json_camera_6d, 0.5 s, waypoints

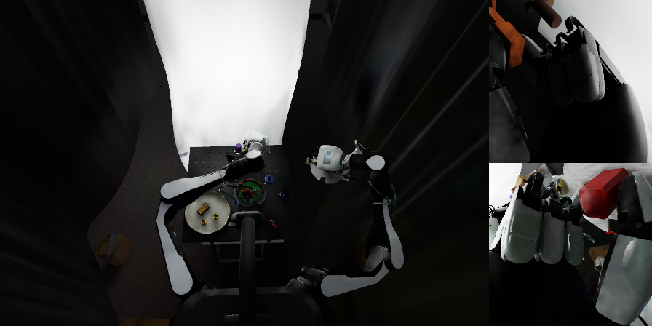R 341 16 1116, -1 55 84, 89 39 -25, 27, tips 40 97 68, 43 48 76, 23 76 1, 39 72 -12, 53 71 -25. L 43 -20 1172, 32 55 78, 11 -83 54, 12, tips 34 -91 73, 36 -57 80, 15 -76 10, 31 -76 -4, 44 -76 -15. Camera 1157, 1 -54 -84
{"right": {"position": [0.341, 0.016, 1.116], "rotation": [0.460, -0.740, 0.490, 0.888, 0.390, -0.245], "gripper": 0.027, "thumb": [0.040, 0.097, 0.068], "index": [0.043, 0.048, 0.076], "middle": [0.023, 0.076, 0.001], "ring": [0.039, 0.072, -0.012], "little": [0.053, 0.071, -0.025]}, "left": {"position": [0.043, -0.020, 1.172], "rotation": [-0.942, 0.087, 0.325, 0.109, -0.834, 0.541], "gripper": 0.012, "thumb": [0.034, -0.091, 0.073], "index": [0.036, -0.057, 0.080], "middle": [0.015, -0.076, 0.010], "ring": [0.031, -0.076, -0.004], "little": [0.044, -0.076, -0.015]}}

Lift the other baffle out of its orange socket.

{"right": {"position": [0.341, 0.016, 1.116], "rotation": [0.460, -0.741, 0.490, 0.888, 0.389, -0.246], "gripper": 0.000, "thumb": [0.040, 0.097, 0.068], "index": [0.043, 0.048, 0.076], "middle": [0.023, 0.076, 0.001], "ring": [0.039, 0.072, -0.012], "little": [0.053, 0.071, -0.025]}, "left": {"position": [0.042, -0.015, 1.179], "rotation": [-0.943, 0.085, 0.322, 0.110, -0.832, 0.543], "gripper": 0.000, "thumb": [0.034, -0.092, 0.073], "index": [0.036, -0.057, 0.080], "middle": [0.015, -0.076, 0.010], "ring": [0.031, -0.076, -0.004], "little": [0.044, -0.076, -0.015]}}
